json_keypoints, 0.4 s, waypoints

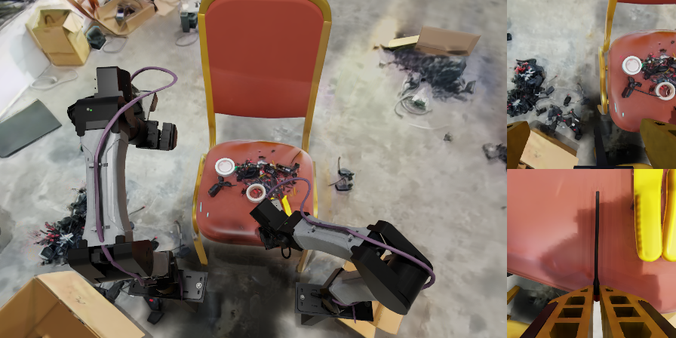R 173 -54 20, 33 11 -94, 38 -92 3, 5. L 277 282 317, 48 3 -88, 3 -100 -1, 94. Camera -159 -8 932, 52 4 -85, 10 -99 2
{"right": {"points": [134.0, -67.2, 132.4, 168.7, -42.8, 19.4, 178.2, -65.6, 20.1]}, "left": {"points": [219.8, 278.9, 422.2, 278.4, 224.8, 315.9, 275.1, 339.2, 317.5]}}

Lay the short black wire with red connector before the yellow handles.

{"right": {"points": [135.5, -63.5, 137.4, 172.1, -38.0, 25.5, 180.0, -56.4, 25.7]}}
